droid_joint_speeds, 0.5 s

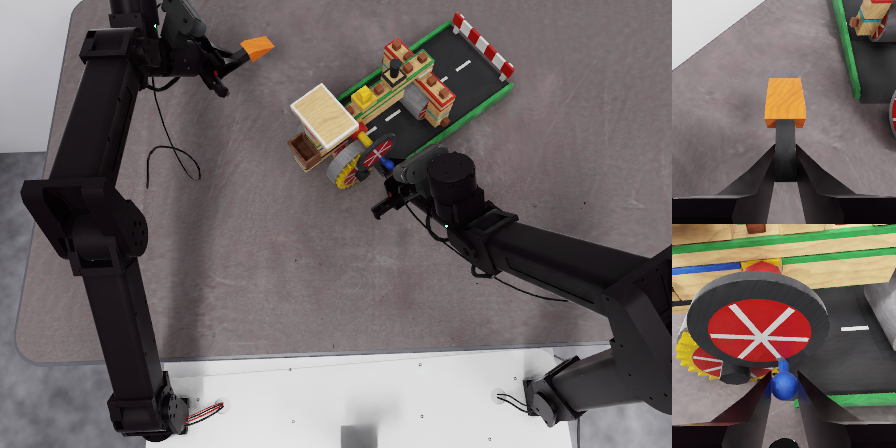R joints 29 100 43 25 -4 -2, 394 -78 68, 71 46 -53, 54 -84 -1, 19. L joints -1 141 132 -45 39 44, 593 192 113, 43 -64 -63, -83 -56 0, 14. Camera 76 32 765, 30 -1 -95, -5 -100 0

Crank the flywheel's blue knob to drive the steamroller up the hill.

[-0.21, -0.17, 0.21, -0.39, -0.17, -0.11, 1.00, 0.00, 0.00, 0.00, 0.00, 0.00, 0.00, 1.00]
